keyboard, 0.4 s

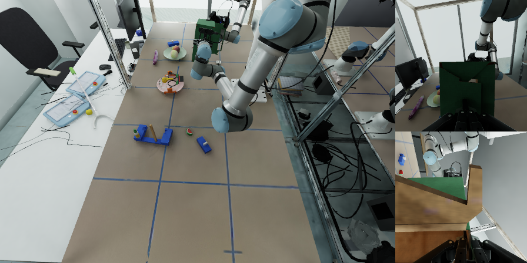R 81 597 1424, -57 -33 -76, 14 -94 30, 4. L 39 611 1160, 0 28 96, 99 15 -4, 0. Camera 996, 1 83 57, 100 -1 0

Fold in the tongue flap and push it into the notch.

R> x4 L> d1 f6 w21 e2 x1
